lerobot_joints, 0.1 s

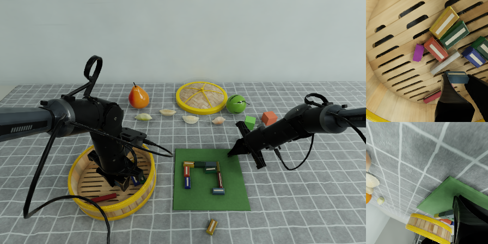R joints 6 117 -66 53 46 33, 382 -130 19, 10 60 -79, -89 -30 -34, 0. L joints -23 100 -62 0 61 1, 274 187 43, -10 5 -99, -41 -91 -1, 30. Camera 4 27 507, 73 -1 -68, -1 -100 0
{"right_j1.pos": 5.6, "right_j2.pos": 116.8, "right_j3.pos": -66.1, "right_j4.pos": 52.7, "right_j5.pos": 46.1, "right_j6.pos": 33.0, "right_grip.pos": 0, "left_j1.pos": -22.6, "left_j2.pos": 99.5, "left_j3.pos": -62.4, "left_j4.pos": 0.2, "left_j5.pos": 61.2, "left_j6.pos": 0.5, "left_grip.pos": 30}

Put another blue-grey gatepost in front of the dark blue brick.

{"right_j1.pos": 5.6, "right_j2.pos": 117.0, "right_j3.pos": -66.0, "right_j4.pos": 52.2, "right_j5.pos": 46.1, "right_j6.pos": 33.2, "right_grip.pos": 0, "left_j1.pos": -21.7, "left_j2.pos": 90.2, "left_j3.pos": -57.8, "left_j4.pos": -3.1, "left_j5.pos": 56.9, "left_j6.pos": 2.0, "left_grip.pos": 25}
